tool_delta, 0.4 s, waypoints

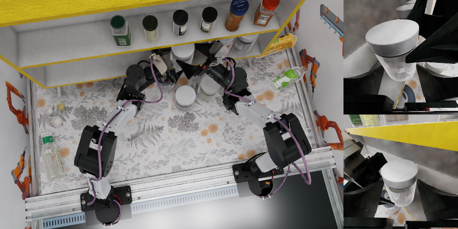R 55 881 420, -78 -19 60, 59 7 80, 82. L 25 936 420, 81 -1 58, 58 14 -81, 82. Camera 1130, 0 98 22, 100 0 0

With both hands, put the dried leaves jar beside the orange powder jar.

R500500500500500500487 L506499499500501499485
